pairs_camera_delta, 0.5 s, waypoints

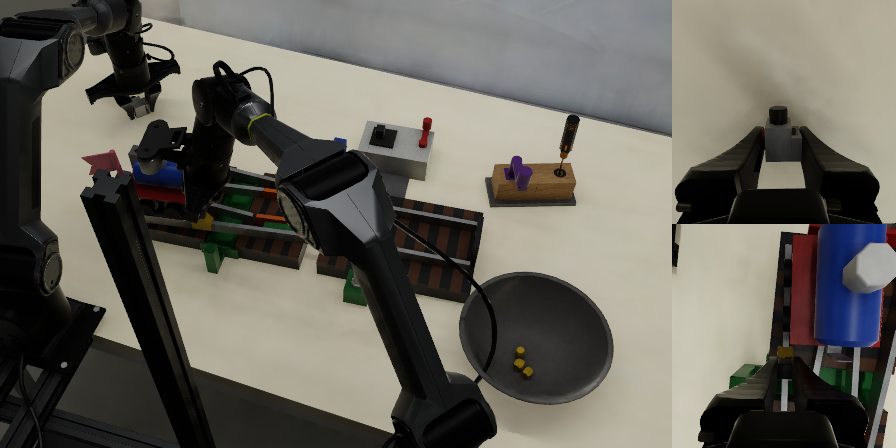R -204 -33 1139, -28 58 77, 17 -76 63, 12. L -354 -210 1384, -7 54 84, 87 -39 32, 31. Camera 960, 0 -63 -78

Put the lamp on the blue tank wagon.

R: position x=+0 y=+0 z=+1 rotation rx=+0.5 ry=+0.3 rz=+0.0 grip=+15 | L: position x=+0 y=+0 z=+0 rotation rx=+0.4 ry=+0.2 rz=+0.6 grip=-31
